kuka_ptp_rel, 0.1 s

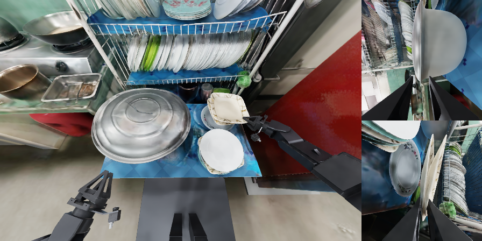R joints -10 46 35 -61 48 -22 -41, 533 -340 121, 64 70 -31, 21 22 95, 12. L joints -41 -66 -47 108 -82 47 -53, 240 288 228, 96 -25 -14, -13 8 -99, 33. Torso joints 120. Base. Camera 218 25 654, 50 0 -87, 0 -100 0

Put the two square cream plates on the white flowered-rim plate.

R: PTP_REL {A1 -0.52, A2 -0.41, A3 0.10, A4 0.87, A5 0.13, A6 -0.12, A7 -0.37}
R: GRIP(0.0)
L: GRIP(33.9)
